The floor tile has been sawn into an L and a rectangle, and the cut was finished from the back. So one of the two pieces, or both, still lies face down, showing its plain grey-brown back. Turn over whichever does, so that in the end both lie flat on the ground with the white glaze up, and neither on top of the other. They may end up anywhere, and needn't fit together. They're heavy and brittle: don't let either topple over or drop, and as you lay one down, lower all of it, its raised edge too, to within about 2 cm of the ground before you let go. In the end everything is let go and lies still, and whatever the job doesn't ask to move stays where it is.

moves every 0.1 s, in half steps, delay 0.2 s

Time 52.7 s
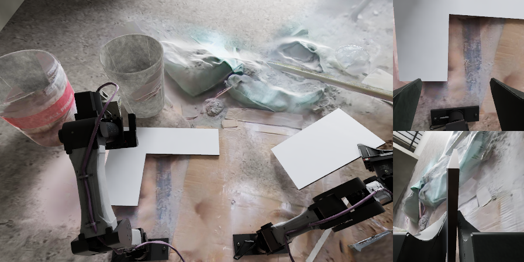C556 R666685361513510599557581485010 L445659346507582556599489503086

R455526559506464521490 L464538493481498516500
R454524546507468519490 L468532493485498515500
R453520540507472519490 L470530494485498513500
R451502538507472511490 L472528494485498513500
R449490536509472507490 L472526496485496513500
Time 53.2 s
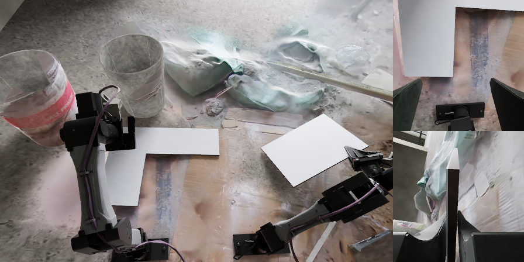C556 R667705368503516599535592484010 L443662345505585552600493503086

R449482534510474503490 L472526496485496513500
R449484532510474503490 L472526496487496513500
R449488530510476503490 L474526496487498513500
R450488528510476505490 L474526496487498513500
R448490528508476505490 L474526496487498513500
